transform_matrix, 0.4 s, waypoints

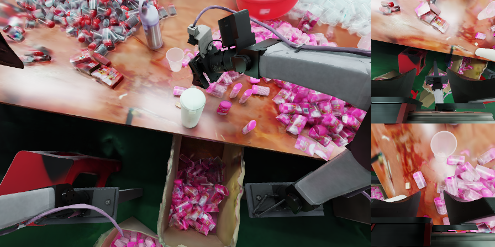R 401 -63 83, 41 60 -69, 80 -60 -4, 65. L 276 356 310, 48 -2 -88, -2 -100 1, 87. Camera 52 1 558, 34 -2 -94, -3 -100 1
right matrix: 0.433 0.802 0.411 0.401 0.538 -0.596 0.596 -0.063 0.723 -0.037 -0.690 0.083; gripper: 0.065
left matrix: 0.879 -0.025 0.475 0.276 -0.016 -1.000 -0.022 0.356 0.476 0.011 -0.880 0.310; gripper: 0.087

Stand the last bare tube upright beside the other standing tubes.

right matrix: 0.178 0.973 0.146 0.392 0.741 -0.230 0.631 -0.006 0.647 -0.004 -0.762 0.066
left matrix: 0.878 -0.027 0.477 0.276 -0.018 -1.000 -0.023 0.356 0.478 0.012 -0.879 0.310
